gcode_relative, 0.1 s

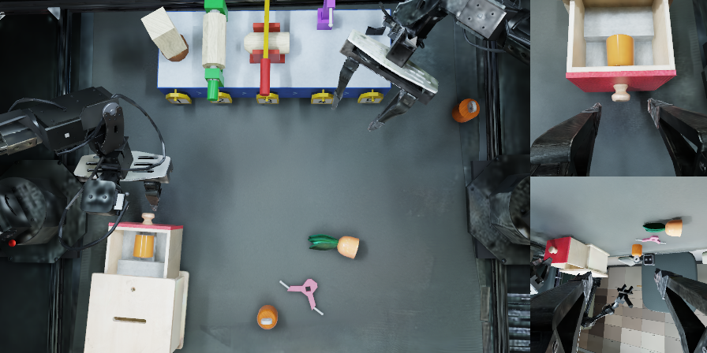R 152 -140 176, -57 45 -69, -53 -84 -11, 60. L 9 234 100, -66 2 -75, 3 100 1, 45. Camera -5 -37 868, 8 6 -99, 0 -100 -6

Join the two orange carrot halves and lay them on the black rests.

T1 G91 G1 X-18.8 Y1.3 Z-5.8 A-0.3 B-1.2 C7.2 S61.4
T2 G91 G1 X-11.7 Y4.0 Z5.9 A0.3 B-3.9 C0.0 S45.7
